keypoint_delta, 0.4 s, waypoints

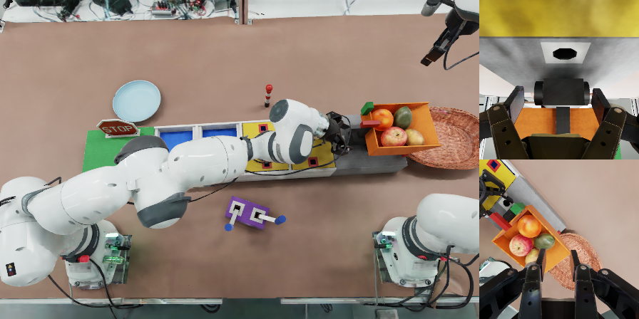R 509 645 530, 0 100 0, 63 0 77, 32. L 360 910 410, 77 64 4, -5 1 100, 75. Camera 1036, -2 94 34, 100 2 0

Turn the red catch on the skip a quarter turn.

R500500500498500496503500503 L498505500498499507500499498
